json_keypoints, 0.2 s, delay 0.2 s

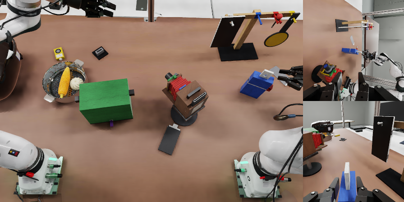R 404 -640 234, 38 87 -31, 92 -40 0, 36. L 517 158 502, 0 -91 -42, 1 -42 91, 33. Camera -151 -7 1105, 42 0 -91, 2 -100 1
{"right": {"points": [358.0, -744.0, 271.1, 378.0, -628.3, 233.9, 429.3, -650.7, 233.9]}, "left": {"points": [517.0, 266.9, 552.4, 517.6, 146.7, 526.5, 517.3, 169.1, 477.9]}}

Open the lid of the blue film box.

{"right": {"points": [356.4, -736.8, 267.9, 376.5, -620.9, 231.3, 427.6, -643.1, 231.5]}, "left": {"points": [516.8, 266.8, 552.4, 517.5, 146.6, 526.6, 517.2, 169.1, 477.8]}}
